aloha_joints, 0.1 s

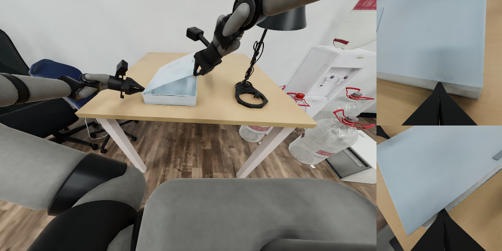R joints -124 26 -104 -83 116 28 -16, 530 28 135, 46 48 -75, 76 -65 5, 0. L joints 30 133 27 -97 93 -37 -63, 558 274 50, 31 -85 -42, -93 -19 -31, 0. Torso joints 360. Base. Camera 63 59 313, 69 0 -72, 0 -100 0
[0.528, 2.321, 0.475, -1.688, 1.630, -0.654, -1.106, 0.00, -2.167, 0.449, -1.817, -1.445, 2.017, 0.483, -0.274, 0.00, 0.360, 0.000, 0.000, 0.000]

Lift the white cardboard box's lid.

[0.533, 2.320, 0.481, -1.687, 1.636, -0.656, -1.111, 0.00, -2.177, 0.496, -1.779, -1.495, 2.033, 0.443, -0.240, 0.00, 0.360, 0.000, 0.000, 0.000]
